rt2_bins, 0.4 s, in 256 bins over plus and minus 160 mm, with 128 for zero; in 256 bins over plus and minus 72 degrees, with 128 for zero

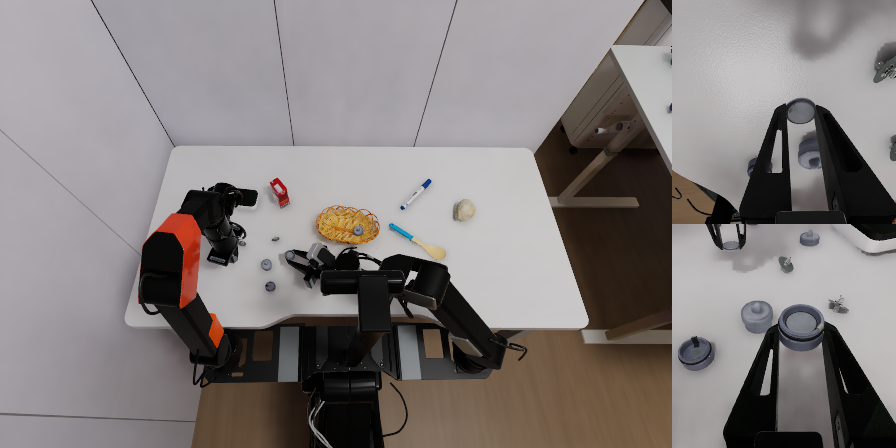R 229 146 55, 43 89 -15, 90 -43 0, 26. L 230 303 52, -2 1 -100, 96 -27 -2, 18. Camera -167 38 937, 49 -1 -87, 0 -100 1

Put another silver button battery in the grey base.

0 128 128 128 128 128 128 255 131 47 152 128 128 102 224
